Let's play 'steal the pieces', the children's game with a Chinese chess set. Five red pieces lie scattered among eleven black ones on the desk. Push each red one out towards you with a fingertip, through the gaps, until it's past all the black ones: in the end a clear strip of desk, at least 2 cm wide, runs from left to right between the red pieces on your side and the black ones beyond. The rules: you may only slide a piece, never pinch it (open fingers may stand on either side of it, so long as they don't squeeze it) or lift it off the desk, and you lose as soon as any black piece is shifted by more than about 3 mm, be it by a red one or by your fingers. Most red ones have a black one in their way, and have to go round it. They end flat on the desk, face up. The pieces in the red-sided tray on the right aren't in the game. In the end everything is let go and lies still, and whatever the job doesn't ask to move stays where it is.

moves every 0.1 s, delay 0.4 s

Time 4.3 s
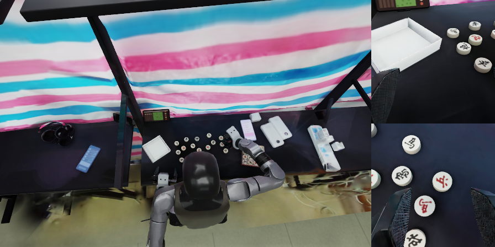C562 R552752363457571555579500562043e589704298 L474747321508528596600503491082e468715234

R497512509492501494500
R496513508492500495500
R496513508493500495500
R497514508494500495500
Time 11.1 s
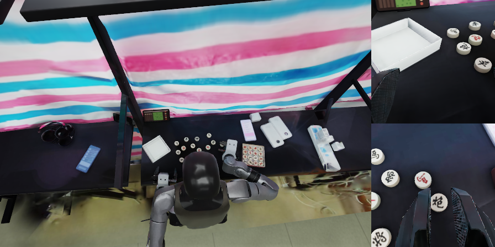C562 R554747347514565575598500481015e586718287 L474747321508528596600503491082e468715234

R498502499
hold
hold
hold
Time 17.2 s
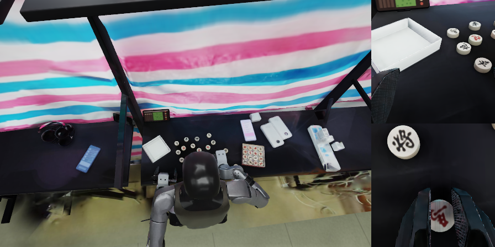C562 R542766329494587550599499513015e579727280 L474747321508528596600503491082e468715234

R491486513508480502500
R490485514509480503500
R491485516509480503500
R491485516509480504500
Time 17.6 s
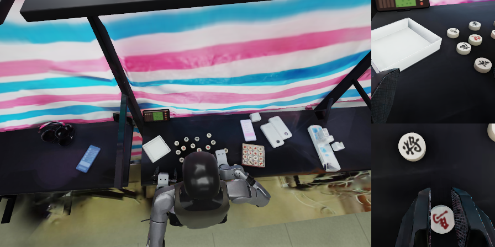C562 R541761330491585552598499518015e580726281 L474747321508528596600503491082e468715234

R492485517509480504500
R494486517508481504500
R494486518508481505500
R494486519508482506500
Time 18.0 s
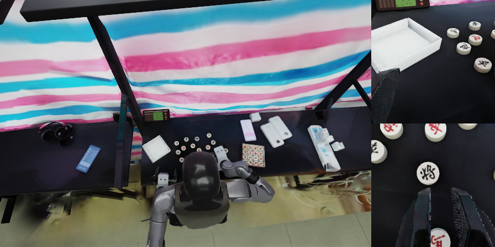C562 R537756336475578557591500541015e583722285 L474747321508528596600503491082e468715234

R496490514506489504500
R499494507503495502500
hold
hold
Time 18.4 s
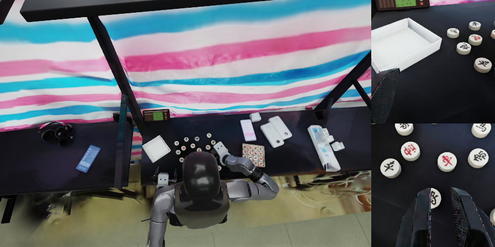C562 R534751342456571556579500562015e586717287 L474747321508528596600503491082e468715234

hold
hold
hold
hold
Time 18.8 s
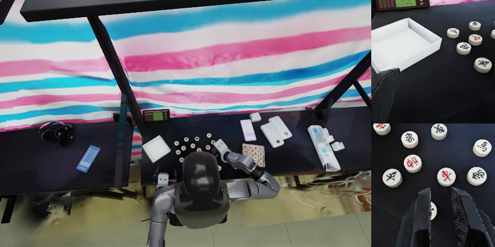C562 R533750344450567555574500567015e587716288 L474747321508528596600503491082e468715234

hold
hold
hold
R497502505498500498500
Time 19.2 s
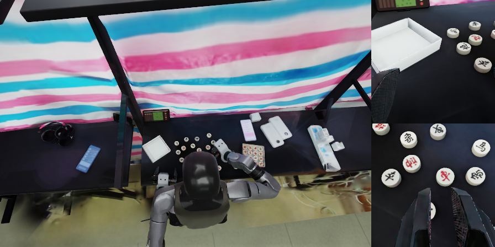C562 R534749345450567555574500567015e587716289 L474747321508528596600503491082e468715234

R494504509496499496500
R492508510493499495500
R493513507491500494500
R493513507491500494500
R493513507491500494500
R494513508491500494500
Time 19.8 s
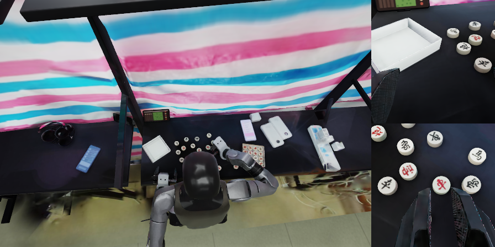C562 R532749348451568555574499567015e586716293 L474747321508528596600503491082e468715234

R493514508491500493500
R494514508492500493500
R494514507493500494500
R495515507494500494500
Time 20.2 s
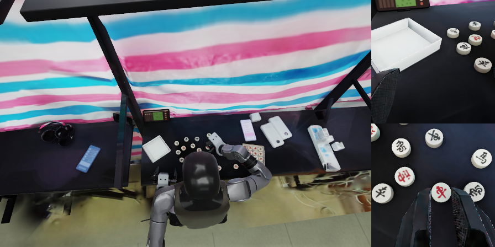C562 R529751352456575549574500567015e581718302 L474747321508528596600503491082e468715234

R495514508495499494500
R496515507496499495500
R497516505497499497500
R496516505498500498500
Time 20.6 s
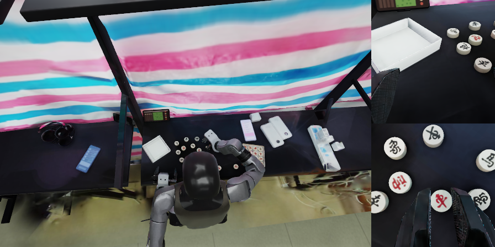C562 R527756355461582542574501567015e575718309 L474747321508528596600503491082e468715234

R496514505
R496514504e497499503
R498508501e501498501
R499503499
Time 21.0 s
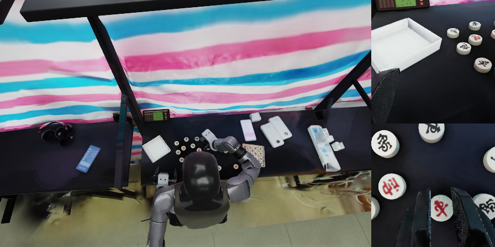C562 R526762357465586537574501567015e572718312 L474747321508528596600503491082e468715234

R501498498
R503497495
R505497494
R507496494
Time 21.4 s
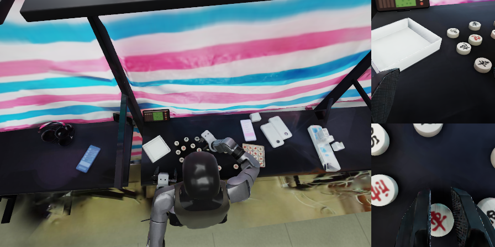C562 R526766357467587537575501566015e572718312 L474747321508528596600503491082e468715234

R508496493501500501500
R507496493
R507496493501500501500
R508496493501500500500
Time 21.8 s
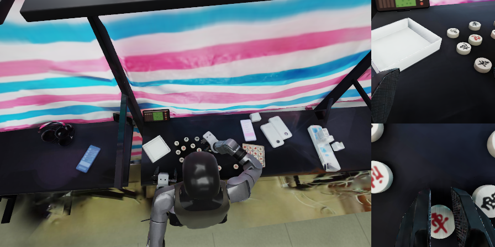C562 R529767356467587537575500566015e574718310 L474747321508528596600503491082e468715234

R508496492501501500500
R507496492
R507496491501501501500
R507496491
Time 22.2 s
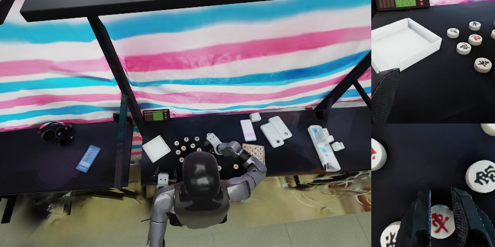C562 R533767353468587537576500565015e578717307 L474747321508528596600503491082e468715234

R505496491501501501500
R505496490
R504496490502501501500
R505496490
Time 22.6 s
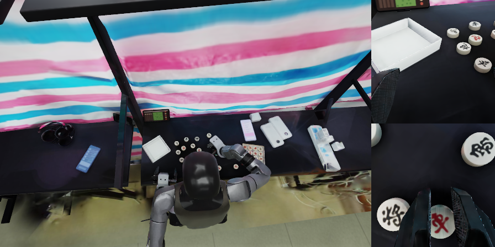C562 R537767349469587538577500564015e581716303 L474747321508528596600503491082e468715234

R503496489502501501500
R503496489
R502496489501501501500
R503496489
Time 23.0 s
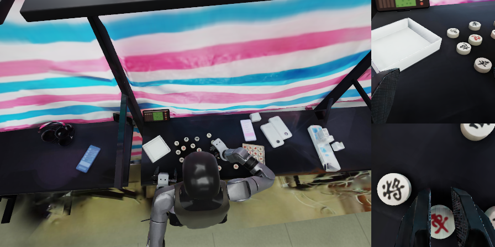C562 R541767345469587538578501562015e584715298 L474747321508528596600503491082e468715234

R503496488501501501500
R503497488
R502497488502501501500
R502497489
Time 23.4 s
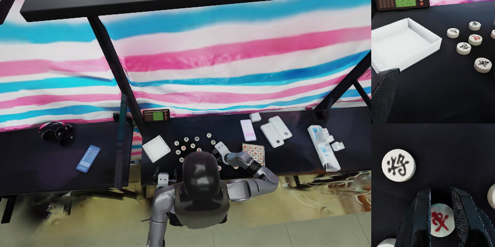C562 R543766340470587539580500561015e587714294 L474747321508528596600503491082e468715234

R502497489502501500500
R503496489
R503497488501501500500
R503497488
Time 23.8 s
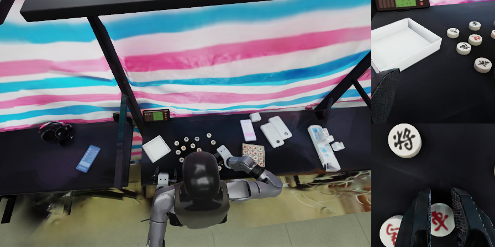C562 R545766335470587539581501559015e589712289 L474747321508528596600503491082e468715234

R502498489502501500500
R502498490
R500490495
R498484500
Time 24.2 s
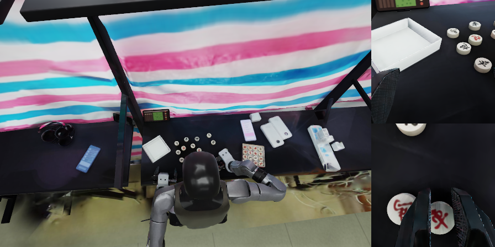C562 R547766330471587540582501557015e591709284 L474747321508528596600503491082e468715234

R486478507505496504500
R475477512508491507500
R471476516510489509500
R469476517511488510500
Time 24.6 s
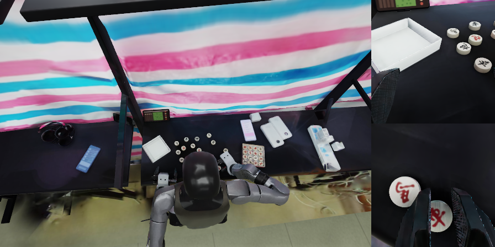C562 R549764327472586542583499556015e592707281 L474747321508528596600503491082e468715234

R470476516510488510500
R469476516511487510500
R470477516510487510500
R471478517509488511500
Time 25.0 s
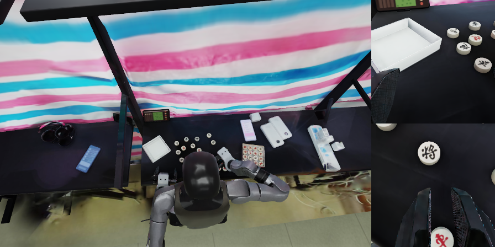C562 R541756333461579547577500564015e592707284 L474747321508528596600503491082e468715234

R482487511505493507500
R492497504502497503500
R499501499
R499501500
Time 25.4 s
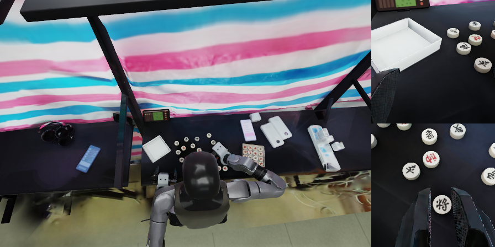C562 R530746340444566550566500575015e590709289 L474747321508528596600503491082e468715234

hold
hold
hold
hold
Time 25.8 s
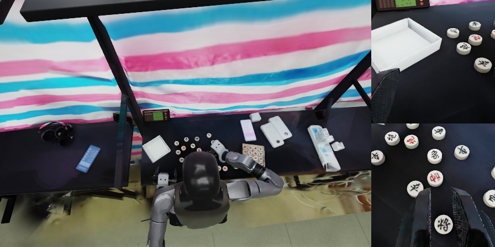C562 R526744342439562549563500578015e589710291 L474747321508528596600503491082e468715234

hold
R495502503498500498500
R491505507496499495500
R490509507494499493500
R496512501494500494500
R497512501493501494500
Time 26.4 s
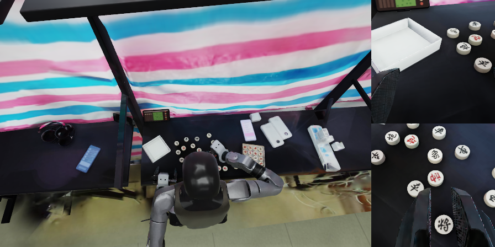C562 R526744342439562550563500578015e589711292 L474747321508528596600503491082e468715234

R494511504493501494500
R491510507493501493500
R496511503494501494500
R497511502494501494500
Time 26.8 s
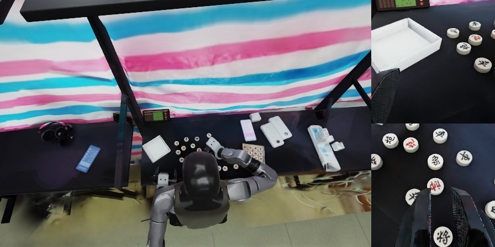C562 R522745345442566547562499579015e585713299 L474747321508528596600503491082e468715234

R495511504494501494500
R491510506494500493500
R495509504495500494500
R496510504495500494500
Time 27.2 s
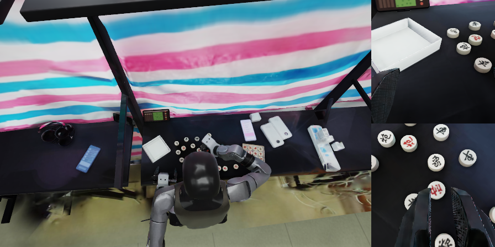C562 R519748347446573543562500578015e580715306 L474747321508528596600503491082e468715234

R495511505495501494500
R492512506495500494500
R496509503496500496500
R498510504497500496500
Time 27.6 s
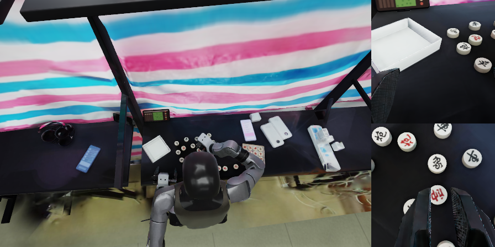C562 R516751349451578539562500578015e575716312 L474747321508528596600503491082e468715234

R496511505497500496500
R494513506497500495500
R497509504498500496500
R498510503499500497500
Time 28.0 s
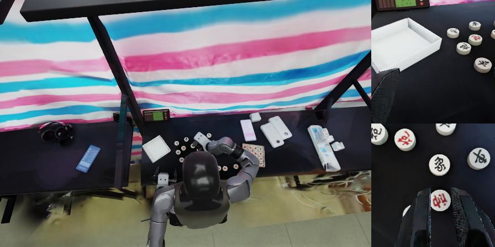C562 R514754350456583535563501578015e570716315 L474747321508528596600503491082e468715234

R498511503
R496513504500500499500
R497509504
R498510502
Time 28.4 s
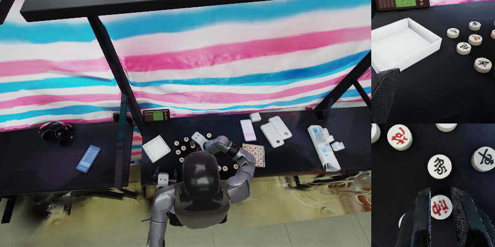C562 R513759352460586532563501578015e567717317 L474747321508528596600503491082e468715234

R499511501
R499508500
R500502500
R503499499500503500500
